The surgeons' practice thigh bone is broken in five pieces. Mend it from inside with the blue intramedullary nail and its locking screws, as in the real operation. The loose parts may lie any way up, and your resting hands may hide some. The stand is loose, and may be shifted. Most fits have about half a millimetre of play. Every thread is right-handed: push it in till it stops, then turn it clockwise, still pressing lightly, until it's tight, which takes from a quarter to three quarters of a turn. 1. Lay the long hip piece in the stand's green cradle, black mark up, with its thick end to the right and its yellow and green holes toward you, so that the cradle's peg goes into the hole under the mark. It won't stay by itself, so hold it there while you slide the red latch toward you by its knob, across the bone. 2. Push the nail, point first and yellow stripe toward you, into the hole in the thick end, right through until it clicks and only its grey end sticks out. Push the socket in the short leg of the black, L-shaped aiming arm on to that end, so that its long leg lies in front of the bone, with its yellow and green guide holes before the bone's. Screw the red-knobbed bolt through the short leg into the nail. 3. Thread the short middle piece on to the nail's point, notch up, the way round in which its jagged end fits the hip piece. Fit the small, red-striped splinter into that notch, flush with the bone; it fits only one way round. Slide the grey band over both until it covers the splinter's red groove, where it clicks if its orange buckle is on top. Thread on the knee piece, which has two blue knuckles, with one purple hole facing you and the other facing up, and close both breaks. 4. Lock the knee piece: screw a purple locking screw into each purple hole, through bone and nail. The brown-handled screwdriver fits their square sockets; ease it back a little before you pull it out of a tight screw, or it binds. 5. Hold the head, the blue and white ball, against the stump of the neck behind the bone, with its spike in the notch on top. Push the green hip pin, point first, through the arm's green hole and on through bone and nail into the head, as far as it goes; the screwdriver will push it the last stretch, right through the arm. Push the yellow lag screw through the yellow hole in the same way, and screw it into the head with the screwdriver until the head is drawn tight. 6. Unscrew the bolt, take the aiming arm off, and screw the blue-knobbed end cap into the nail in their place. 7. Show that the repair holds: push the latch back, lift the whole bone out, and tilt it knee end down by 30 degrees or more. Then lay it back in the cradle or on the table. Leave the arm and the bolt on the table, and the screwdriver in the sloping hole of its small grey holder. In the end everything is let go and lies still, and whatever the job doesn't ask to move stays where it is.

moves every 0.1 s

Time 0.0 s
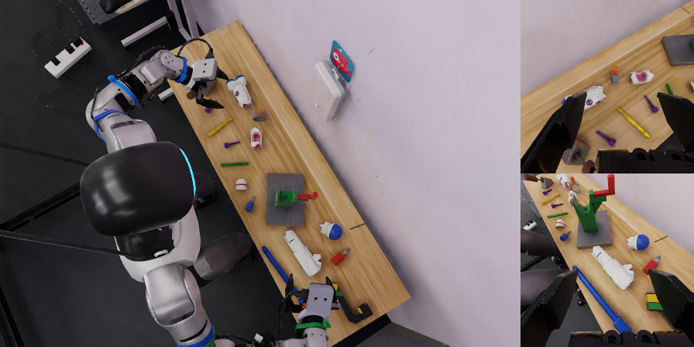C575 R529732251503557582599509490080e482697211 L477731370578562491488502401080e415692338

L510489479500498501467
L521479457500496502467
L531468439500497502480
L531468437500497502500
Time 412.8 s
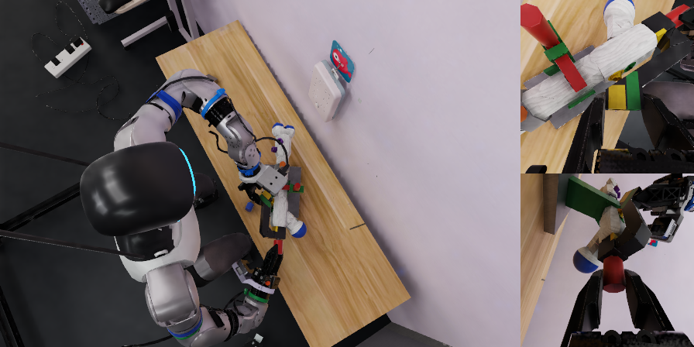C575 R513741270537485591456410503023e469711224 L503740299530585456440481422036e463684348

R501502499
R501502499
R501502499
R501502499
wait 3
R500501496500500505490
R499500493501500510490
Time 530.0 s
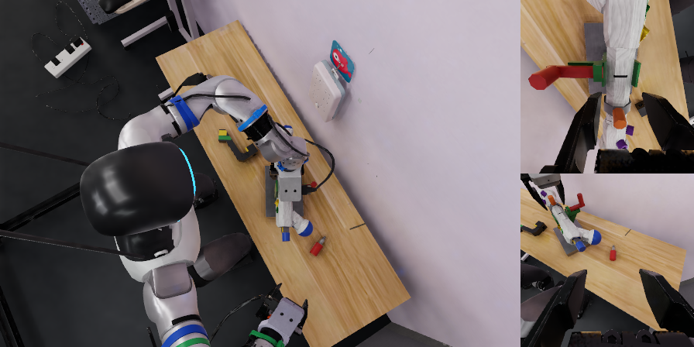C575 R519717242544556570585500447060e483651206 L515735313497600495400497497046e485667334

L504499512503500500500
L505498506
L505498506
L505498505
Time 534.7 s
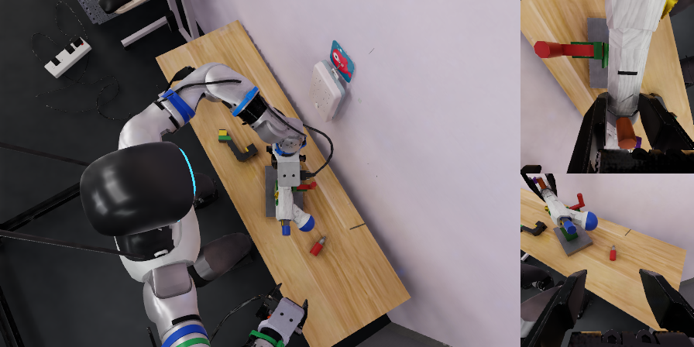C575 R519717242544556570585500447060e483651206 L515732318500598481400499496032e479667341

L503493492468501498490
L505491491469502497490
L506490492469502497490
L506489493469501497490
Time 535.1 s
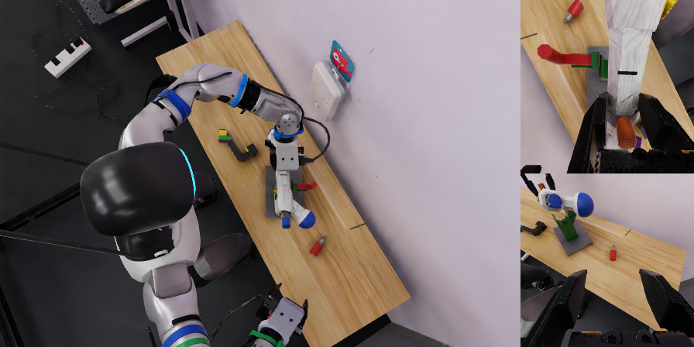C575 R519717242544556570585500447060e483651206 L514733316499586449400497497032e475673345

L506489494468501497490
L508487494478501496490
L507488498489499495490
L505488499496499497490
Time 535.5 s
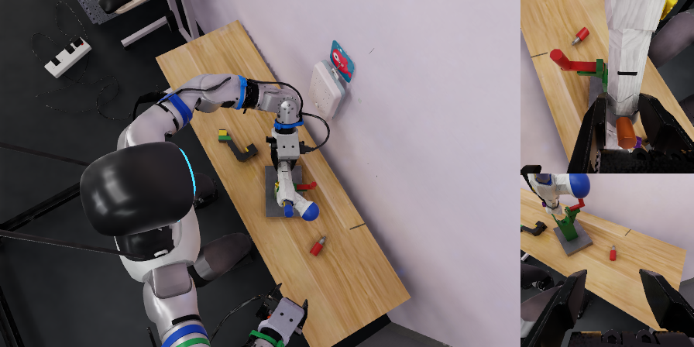C575 R519717242544556570585500447060e483651206 L515733316501574433400499497032e474680343

L503491495496500498490
L503492495496501499490
L504492495496500498490
L503494496497501498490
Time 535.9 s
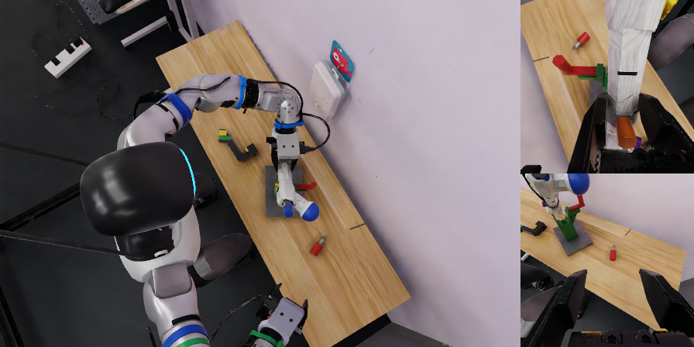C575 R519717242544556570585500447060e483651206 L515731315501573431400499498032e474680343

L503495498
L502497500
L501498500
hold
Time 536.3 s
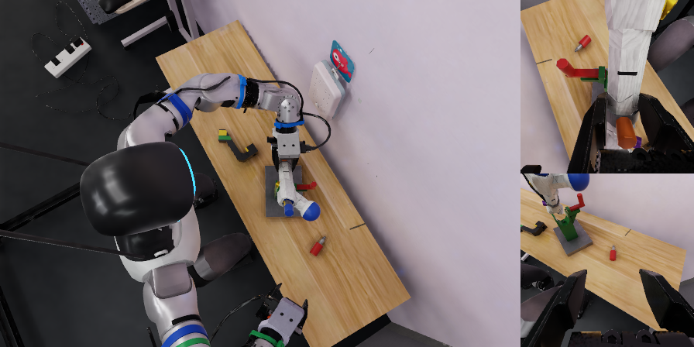C575 R519717242544556570585500447060e483651206 L516731315502572430400500498032e475678343

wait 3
L500501500513499501490
L500501501526499502490
L497504501536500503490
L492510502538500505490
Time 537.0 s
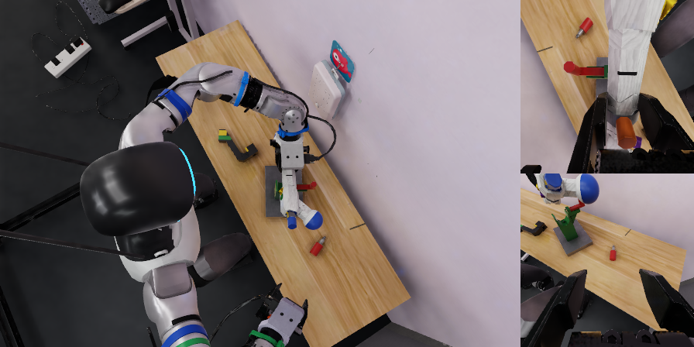C575 R519717242544556570585500447060e483651206 L517729314502588452400501498032e476671344

L492510507539499504490
L495508509540498503490
L496511509531498502490
L499513512524497500490
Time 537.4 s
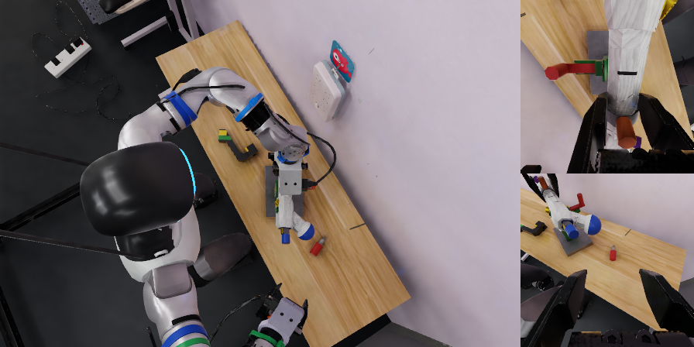C575 R519717242544556570585500447060e483651206 L515731313497599488400497499032e483665337

L500516513514497499490
L502515510508499498490
L503510509504499498490
L503506508503499499490
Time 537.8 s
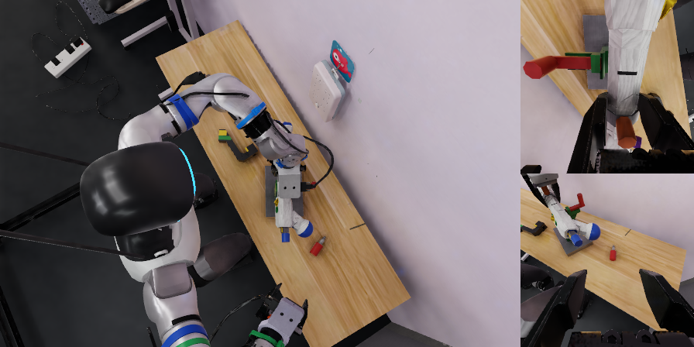C575 R519717242544556570585500447060e483651206 L515735314498600496400497496032e484667335

L503503506503500499490
L502503506
L501502506503500499490
L501502506
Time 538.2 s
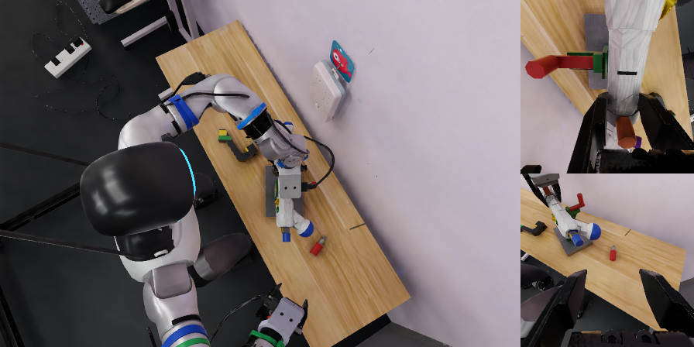C575 R519717242544556570585500447060e483651206 L516735315498600496400498497032e484667335

L501502505
L500501504
L500501502
hold
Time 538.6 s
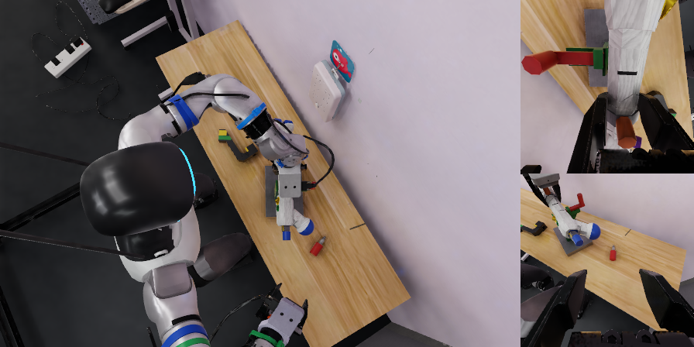C575 R519717242544556570585500447060e483651206 L516735316499600498400498497032e484668335

hold
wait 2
L500505501
L501510501499501499490
L501512500
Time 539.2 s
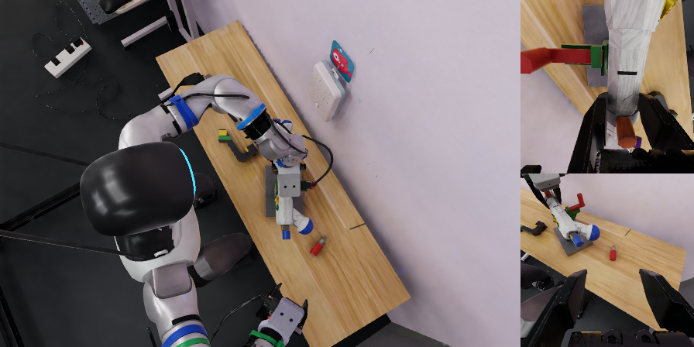C575 R519717242544556570585500447060e483651206 L515738316499600498400499496032e484669335

L502510499
L501509498
L501509499
L500510499
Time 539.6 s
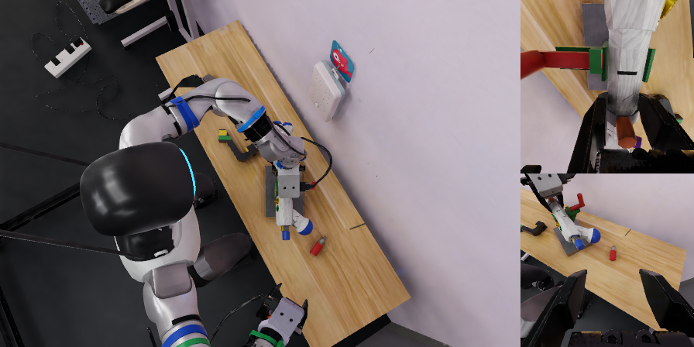C575 R519717242544556570585500447060e483651206 L516741316500600497400499497032e484671335

L500510499
L500507499
L500504501
hold
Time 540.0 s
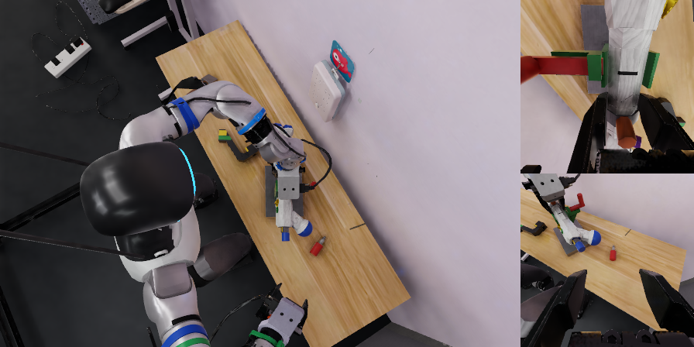C575 R519717242544556570585500447060e483651206 L516743316499600497400499497032e484673334

hold
hold
L500501501501500500514
L500501501501500501512
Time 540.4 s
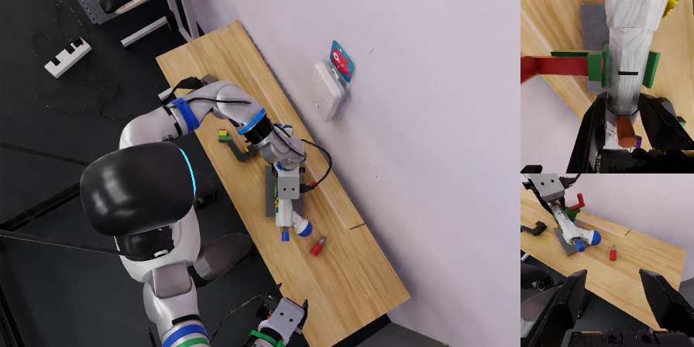C575 R519717242544556570585500447060e483651206 L516743316500600497400500497037e484673334

L499501500501500501510
L498501499
L498500499
hold
hold
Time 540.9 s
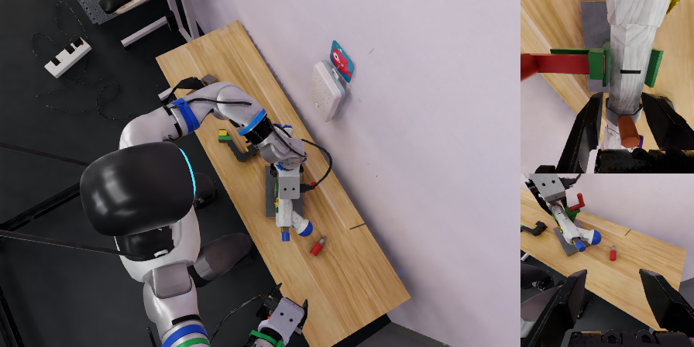C575 R519717242544556570585500447060e483651206 L516743316499600498400499497042e484672334

hold
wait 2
L501484500
L501469500499500499500
L495458503494495497518
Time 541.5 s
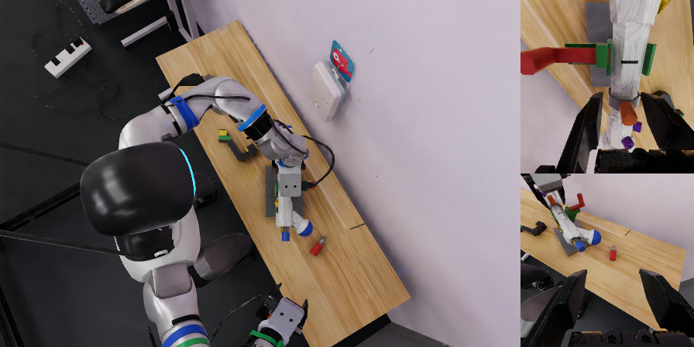C575 R519717242544556570585500447060e483651206 L517736317501600498400501497046e482668337

L488457505490490495518
L479463511483482490510
L473469517478475485500
L469475521475471483500
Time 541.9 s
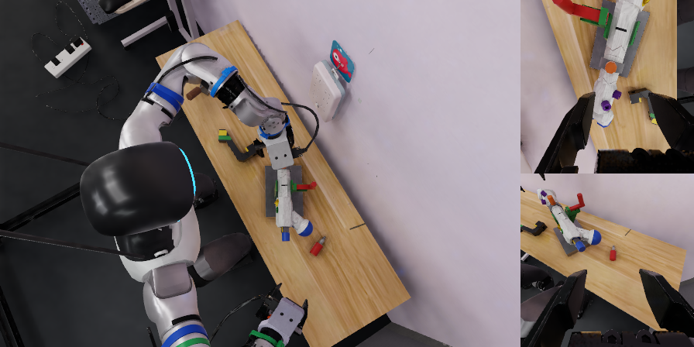C575 R519717242544556570585500447060e483651206 L508724327516597483406510468060e466661350

L470478514474473481500
L474479517475472480500
L475480515474473479500
L476482520474472479500
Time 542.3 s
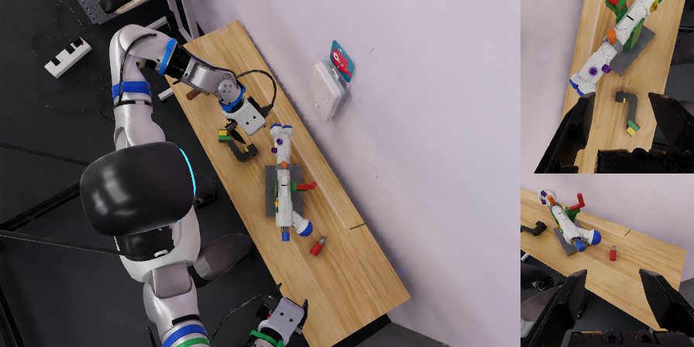C575 R519717242544556570585500447060e483651206 L495720337544584469427514433060e440656355

L477482521474472477500
L476489524474470477500
L474496530475468478500
L483498522484478486500
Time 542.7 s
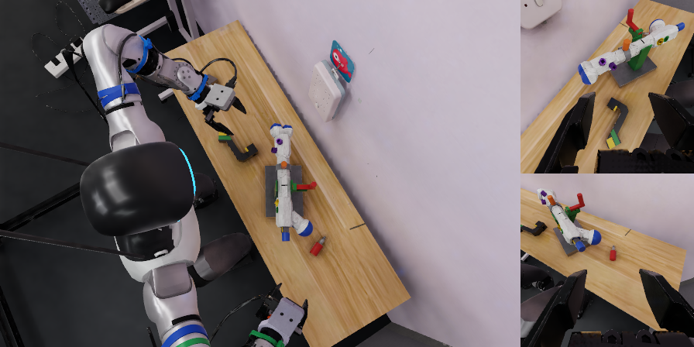C575 R519717242544556570585500447060e483651206 L486718343573560466456503410060e431652352

L492497515493488493500
L497498507499496498500
L496502505500497501500
L496502504
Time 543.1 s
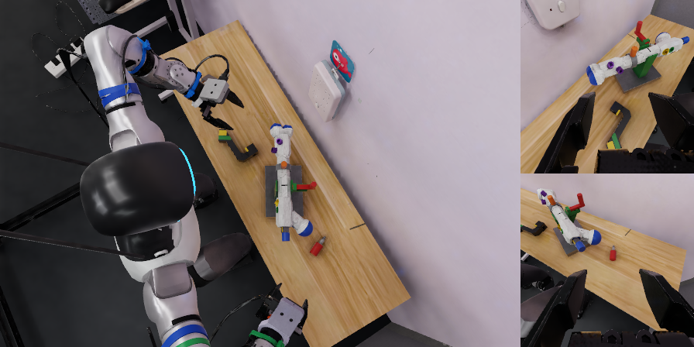C575 R519717242544556570585500447060e483651206 L486716345578555468461502408060e431653352

L495503503
L495503503
L497502502
L499501501
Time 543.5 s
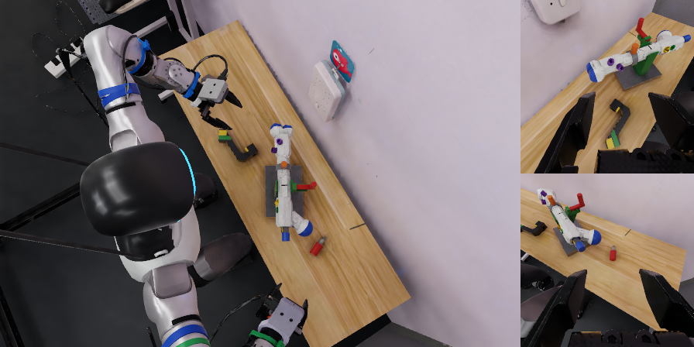C575 R519717242544556570585500447060e483651206 L485717346577556469462501407060e431653352

L499500501
hold
hold
hold
hold
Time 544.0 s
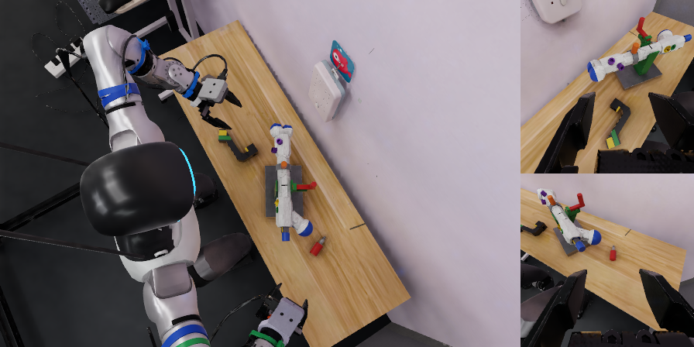C575 R519717242544556570585500447060e483651206 L485717346577556470463501407060e431653352

hold
hold
hold
hold
